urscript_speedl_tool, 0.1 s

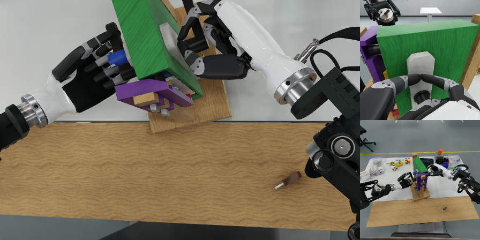R -128 578 154, -98 20 -1, -1 1 100, 0, tips -4 126 200, -3 147 204, -13 120 143, -34 125 144, -52 130 146. L -235 631 188, 72 -33 61, 15 93 33, 17, tips 11 117 205, 12 155 209, 20 119 144, 41 125 145, 59 131 146. Camera 859, -21 97 8, 98 21 0

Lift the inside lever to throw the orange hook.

speedl(in_tool([-0.002, -0.010, 0.018, -0.03, 0.03, 0.01]), a=5) # right
rq_move(255) # right
set_thumb([0.000, 0.000, 0.000]) # right
set_index([0.000, 0.000, 0.000]) # right
set_middle([0.000, 0.000, 0.000]) # right
set_ring([0.000, 0.000, 0.000]) # right
set_little([0.000, 0.000, 0.000]) # right
speedl(in_tool([-0.009, 0.001, -0.003, 0.00, 0.00, 0.00]), a=5) # left
rq_move(255) # left
set_thumb([0.000, 0.000, 0.000]) # left
set_index([0.000, 0.000, 0.000]) # left
set_middle([0.000, 0.000, 0.000]) # left
set_ring([0.000, 0.000, 0.000]) # left
set_little([0.000, 0.000, 0.000]) # left
